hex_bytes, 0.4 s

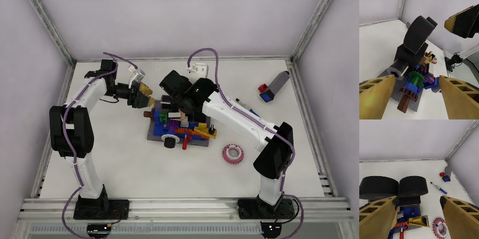R 68 696 525, 31 58 75, 95 -18 -25, 74. L -127 781 551, 93 37 3, 22 -48 -85, 80. Camera 966, -2 87 49, 100 2 0

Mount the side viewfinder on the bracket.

9A694C8058377898C9317800800800800800800233
